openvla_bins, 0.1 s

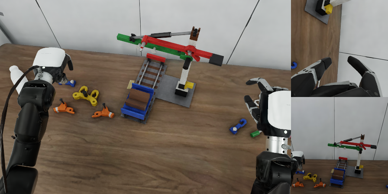R 297 -18 656, -17 -39 90, 0 -92 -40, 30, tips -9 130 178, -6 181 173, -12 129 110, -34 125 105, -51 127 109. L -275 -82 811, 19 37 91, 20 -92 34, 34, tips 54 128 170, 49 184 164, 41 132 105, 62 128 97, 78 128 96. Camera 759, -1 -47 -88

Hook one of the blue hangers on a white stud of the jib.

128 128 128 128 128 128 87 128 128 128 128 128 128 128 128 128 128 128 128 128 128 128 128 130 133 124 130 125 103 128 128 128 128 128 128 128 128 128 128 128 128 128 128 128
